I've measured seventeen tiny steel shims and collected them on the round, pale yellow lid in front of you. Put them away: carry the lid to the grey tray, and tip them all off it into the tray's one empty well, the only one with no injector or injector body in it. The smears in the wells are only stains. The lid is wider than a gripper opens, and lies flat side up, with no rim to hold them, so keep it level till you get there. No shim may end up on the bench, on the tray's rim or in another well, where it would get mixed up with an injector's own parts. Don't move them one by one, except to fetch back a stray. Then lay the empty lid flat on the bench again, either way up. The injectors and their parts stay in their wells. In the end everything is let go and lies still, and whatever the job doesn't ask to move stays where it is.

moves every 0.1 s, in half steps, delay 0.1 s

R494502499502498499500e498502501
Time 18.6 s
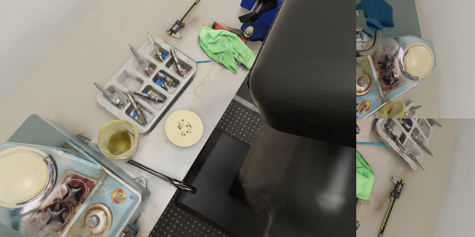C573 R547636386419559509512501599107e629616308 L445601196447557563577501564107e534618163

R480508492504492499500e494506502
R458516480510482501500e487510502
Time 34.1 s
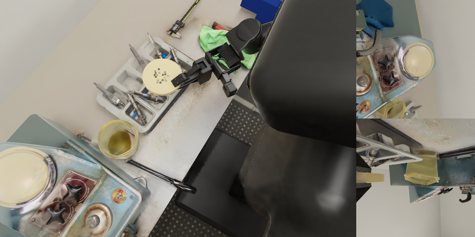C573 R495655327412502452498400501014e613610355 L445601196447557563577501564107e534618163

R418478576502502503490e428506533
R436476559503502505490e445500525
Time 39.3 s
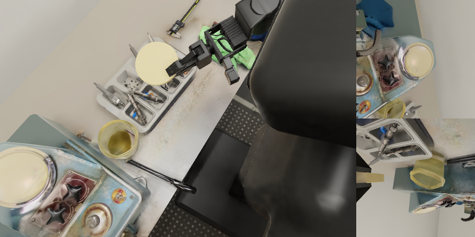C573 R495637326413524457485404478014e620591366 L445601196447557563577501564107e534618163

R511498491
hold
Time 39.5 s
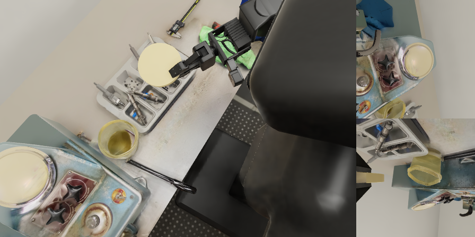C573 R496637325413523456485403479014e621590366 L445601196447557563577501564107e534618163

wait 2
R507510496498500501490e504504495
R521536488495504503490e512514482
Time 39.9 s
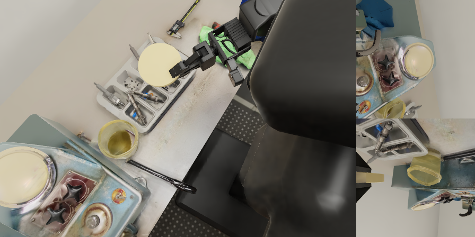C573 R497637324413523456485403479014e621591365 L445601196447557563577501564107e534618163

R547570473491506504490e526526463
R574596448486506504490e537532447
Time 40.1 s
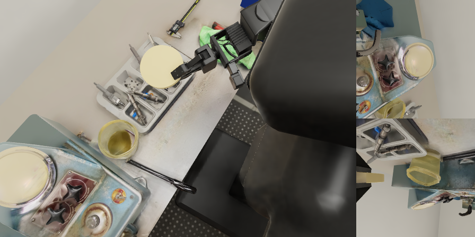C573 R500643322412519457488402482014e623593362 L445601196447557563577501564107e534618163

R599604422483506507490e543534435
R619596394481502508490e547528426
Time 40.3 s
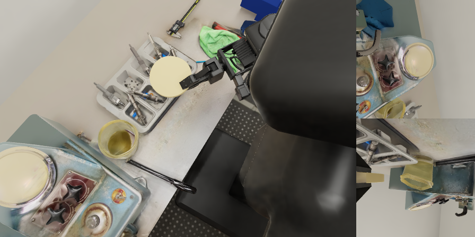C573 R507650318411515458491402485014e626595358 L445601196447557563577501564107e534618163

R629576376481498508490e547522423
R622550373481496508490e543514428
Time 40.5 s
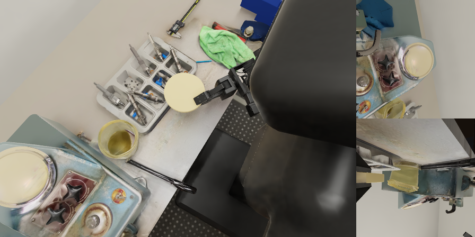C573 R519658307410508457495401491014e630598351 L445601196447557563577501564107e534618163

R600528390484494506490e533506442
R565512428489496502490e521502462
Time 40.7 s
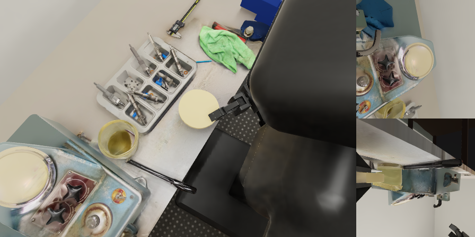C573 R530662294411502454499400497014e634599344 L445601196447557563577501564107e534618163

R526504471e509500484
R506502494
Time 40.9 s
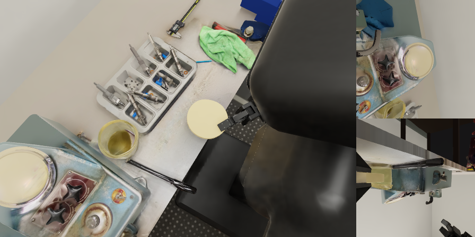C573 R535663288412500453500400500014e636599341 L445601196447557563577501564107e534618163

hold
hold
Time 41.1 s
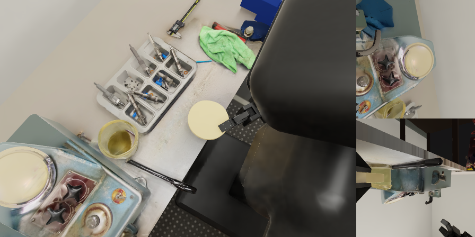C573 R536663288412500453500400500014e636599341 L445601196447557563577501564107e534618163

hold
R500508500
R500516500
R500522500
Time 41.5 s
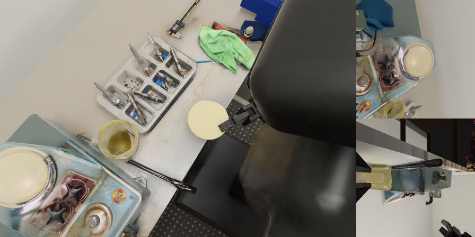C573 R536665288411500454500400500014e636600340 L445601196447557563577501564107e534618163

R499524498
R499526498
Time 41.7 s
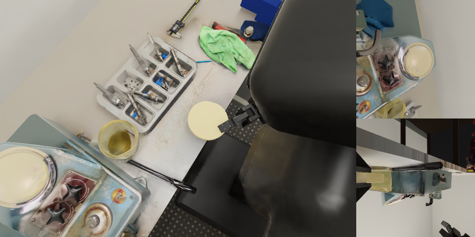C573 R536667288411500454500400500014e635602339 L445601196447557563577501564107e534618163

R499526498
R500526500
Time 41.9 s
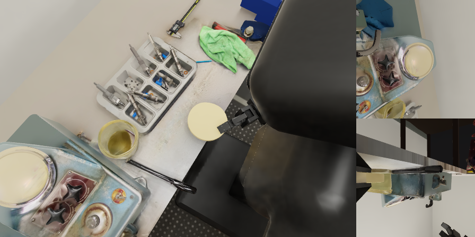C573 R536670288411500454500400500014e634603338 L445601196447557563577501564107e534618163

R500524500
R499522498
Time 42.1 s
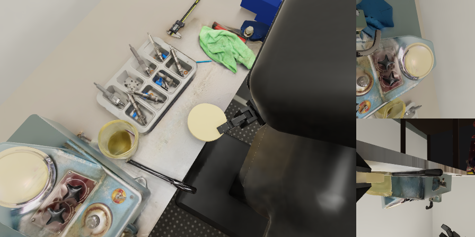C573 R536672288411500454500400500014e634604338 L445601196447557563577501564107e534618163

R499520498
R499516498
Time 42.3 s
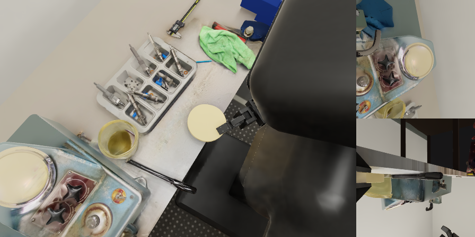C573 R536674288411500454500400500014e633606337 L445601196447557563577501564107e534618163

R499512498
R499506498500500500514
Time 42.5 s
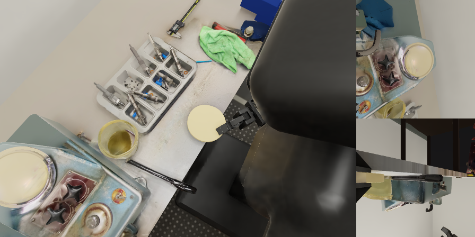C573 R536676288411500454500400500014e632607336 L445601196447557563577501564107e534618163

hold
R503500498500500500507
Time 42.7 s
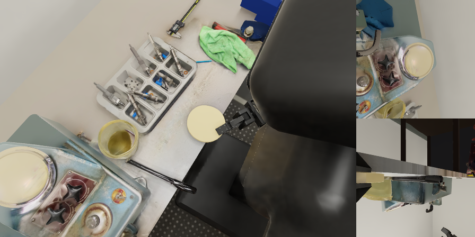C573 R536676288411500454500400500019e632607336 L445601196447557563577501564107e534618163

R505500497
R510502493500500500504
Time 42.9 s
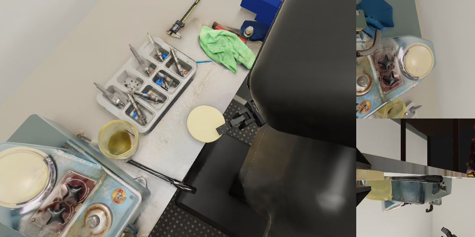C573 R536676288411500454500400500024e632607336 L445601196447557563577501564107e534618163

R516502492
R522502490
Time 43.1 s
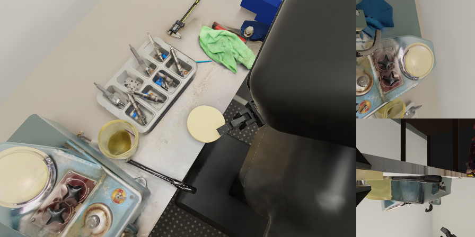C573 R537676288411500454500400500027e633607335 L445601196447557563577501564107e534618163

R526500488
R527500487
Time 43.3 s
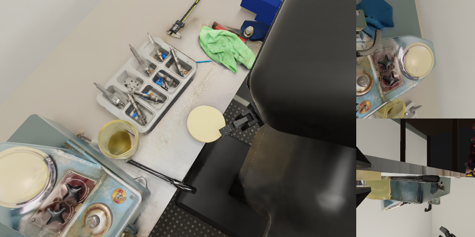C573 R539676287411500454500400500028e634606335 L445601196447557563577501564107e534618163

R530500487
R522488490
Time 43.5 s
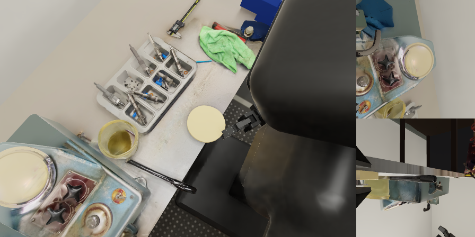C573 R542675285411500454500400500028e635605335 L445601196447557563577501564107e534618163

R514480493
R503478498
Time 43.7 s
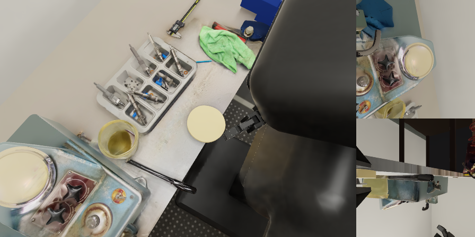C573 R543674285411500454500400500028e636604335 L445601196447557563577501564107e534618163

R496480505
R489488509
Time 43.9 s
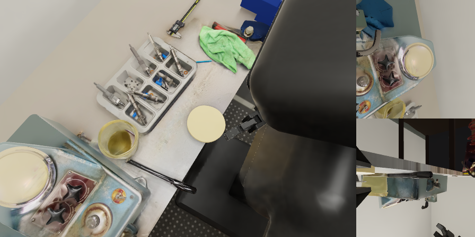C573 R543671285411500454500400500028e636602336 L445601196447557563577501564107e534618163

R486496512
R485500510
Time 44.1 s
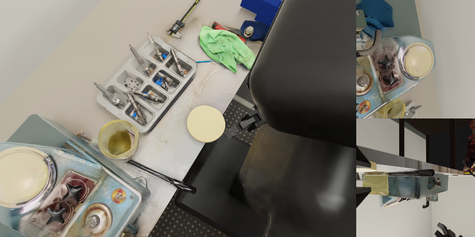C573 R542671286411500454500400500028e636602337 L445601196447557563577501564107e534618163

R490500507
R492500506
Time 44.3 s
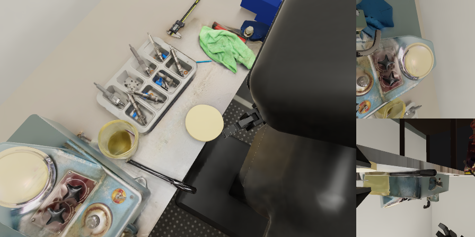C573 R541671286411500454500400500028e636602337 L445601196447557563577501564107e534618163

R490502507
R488500508
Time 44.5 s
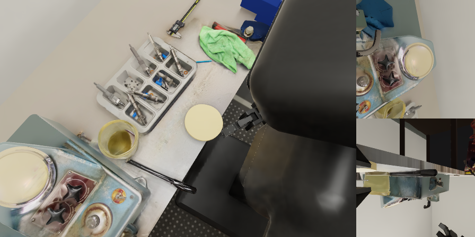C573 R540671287411500454500400500028e636603337 L445601196447557563577501564107e534618163

R488500508
R492500506
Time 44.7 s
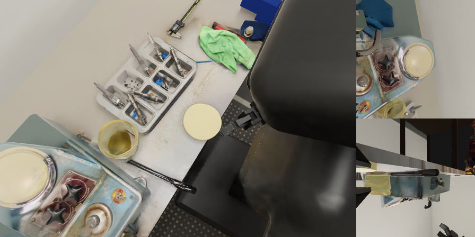C573 R539671287411500454500400500028e635603337 L445601196447557563577501564107e534618163

R492500506
R493500504
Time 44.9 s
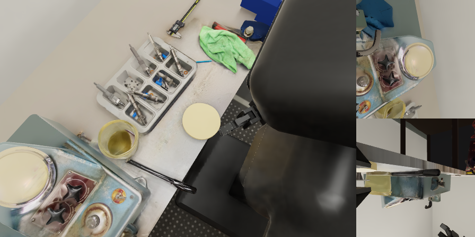C573 R538671288411500454500400500028e635603338 L445601196447557563577501564107e534618163

R493500507
R492500506
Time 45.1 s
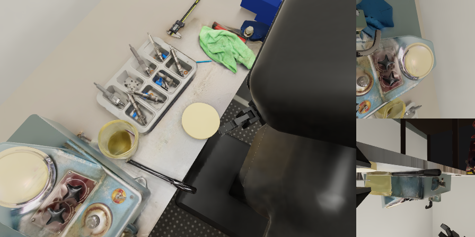C573 R537671288411500454500400500028e635603338 L445601196447557563577501564107e534618163

R492500506
R493500504
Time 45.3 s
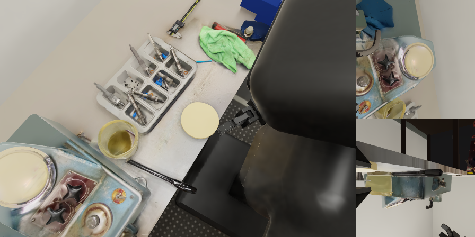C573 R537671289411500454500400500028e634604338 L445601196447557563577501564107e534618163

R493500504
R495500503
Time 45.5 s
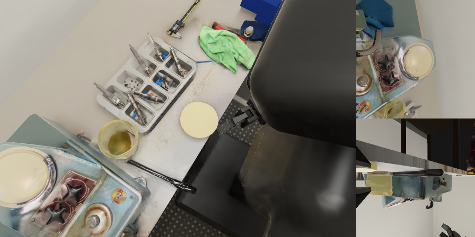C573 R536671289411500454500400500028e634604338 L445601196447557563577501564107e534618163

R495500503
R493500504
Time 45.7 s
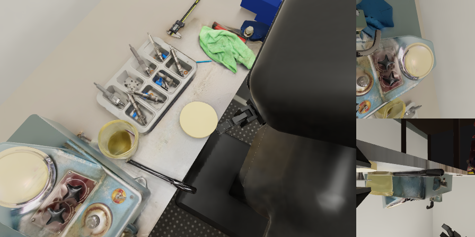C573 R536671289411500454500400500028e634604338 L445601196447557563577501564107e534618163

R492500506
R493500507
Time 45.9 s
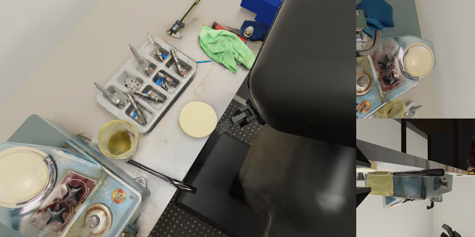C573 R535671290411500454500400500028e634604338 L445601196447557563577501564107e534618163

R496500505
hold
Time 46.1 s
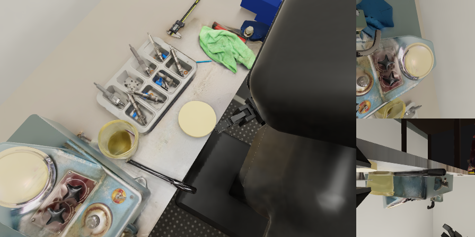C573 R535671290411500454500400500028e633604339 L445601196447557563577501564107e534618163

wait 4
R507492500
R516482499
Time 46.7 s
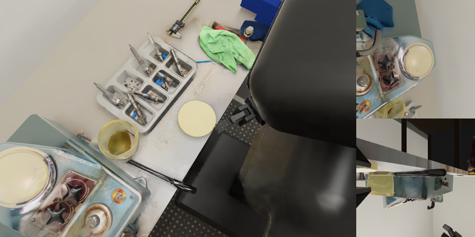C573 R535670291411500454500400500028e634603339 L445601196447557563577501564107e534618163

R533466499500500500515
R546454501500500500515
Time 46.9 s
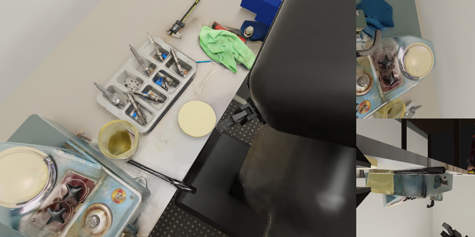C573 R537667291411500454500400500033e636600341 L445601196447557563577501564107e534618163

R542460498499500498515
R532472498499500498507
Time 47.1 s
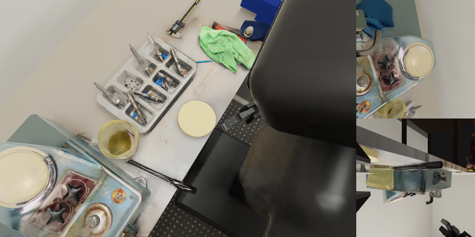C573 R541663291411500454500400500044e638596343 L445601196447557563577501564107e534618163

R516486499
R506496498
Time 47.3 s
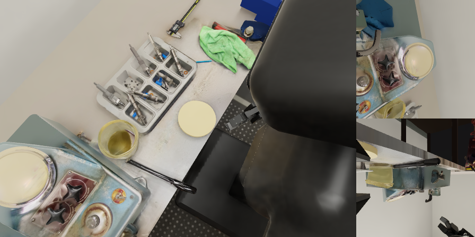C573 R543661291411500454500400500046e638594344 L445601196447557563577501564107e534618163

hold
hold
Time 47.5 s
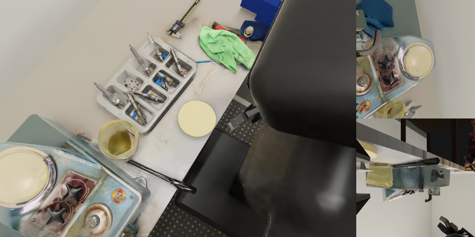C573 R543661291411500454500400500047e639593344 L445601196447557563577501564107e534618163

hold
hold
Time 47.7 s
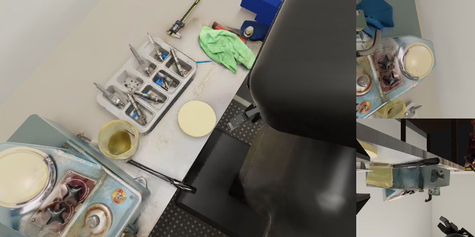C573 R543661291411500454500400500047e639593344 L445601196447557563577501564107e534618163

hold
hold
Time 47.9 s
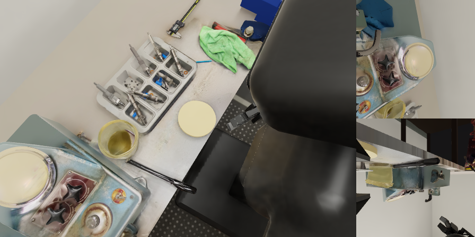C573 R543661291411500454500400500047e639593344 L445601196447557563577501564107e534618163

hold
hold
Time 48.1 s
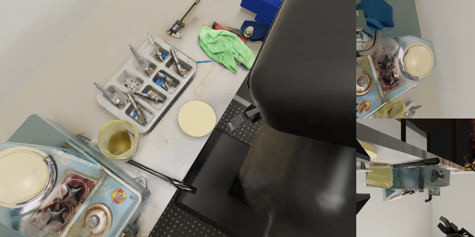C573 R543661291411500454500400500047e639593344 L445601196447557563577501564107e534618163

hold
hold
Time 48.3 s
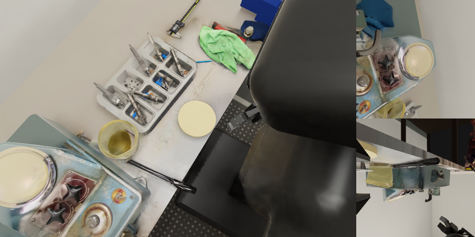C573 R543661291411500454500400500047e639593344 L445601196447557563577501564107e534618163

hold
hold
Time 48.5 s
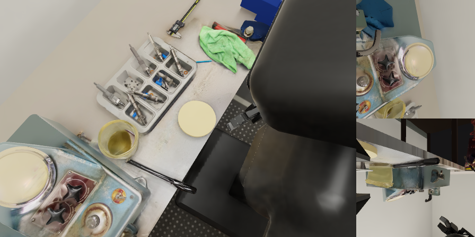C573 R543661291411500454500400500047e639593344 L445601196447557563577501564107e534618163

done
